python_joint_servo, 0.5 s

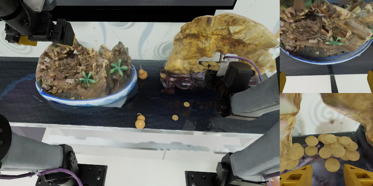R joints -5 91 22 50 1 0, 393 -267 92, 94 -10 -32, -10 -99 1, 34. L joints 12 78 99 -84 6 12, 278 273 298, 45 -1 -89, -2 -100 0, 93. Camera -84 -4 546, 62 6 -78, 7 -100 -3
right.servo_j([-0.089, 1.585, 0.386, 0.870, 0.018, -0.002])
right.gripper.move(0.034)
left.servo_j([0.209, 1.365, 1.720, -1.466, 0.101, 0.206])
left.gripper.move(0.093)

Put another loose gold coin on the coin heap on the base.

right.servo_j([-0.051, 1.123, 0.329, 0.236, -0.067, -0.063])
